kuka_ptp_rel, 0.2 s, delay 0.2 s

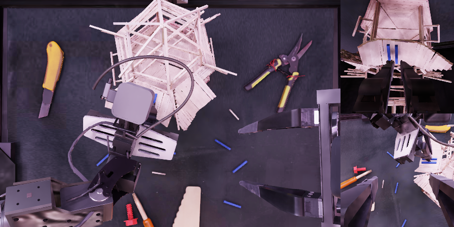R joints -27 -28 25 37 45 -41, 98 -100 350, -3 85 -52, 100 -1 -7, 57. L joints 6 9 12 47 60 -91, 175 45 171, 64 -20 -74, 28 96 -1, 8. Camera 146 -8 698, 2 1 -100, -1 -100 -1

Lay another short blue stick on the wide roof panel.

R: GRIP(57.1)
L: PTP_REL {A1 -2.51, A2 -4.91, A3 2.73, A4 -3.21, A5 1.34, A6 4.20}
L: GRIP(29.6)
